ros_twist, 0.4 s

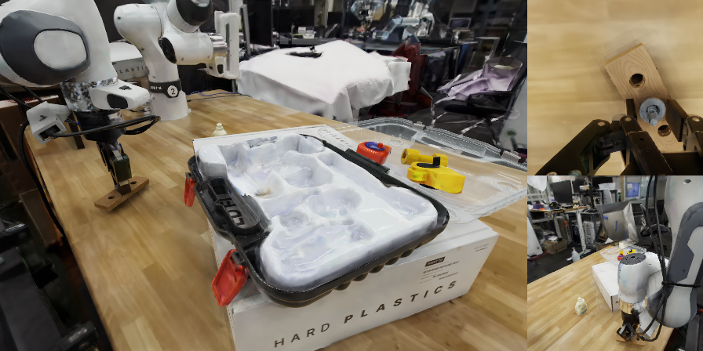R 374 169 35, 0 1 -100, 16 99 1, 31. Camera 196 -368 330, 67 55 -50, 64 -77 0

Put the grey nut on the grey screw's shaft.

twist: {linear: {x: -0.001, y: -0.003, z: 0.053}, angular: {x: 0.02, y: 0.01, z: 0.00}}
gripper: {position: 0.045}
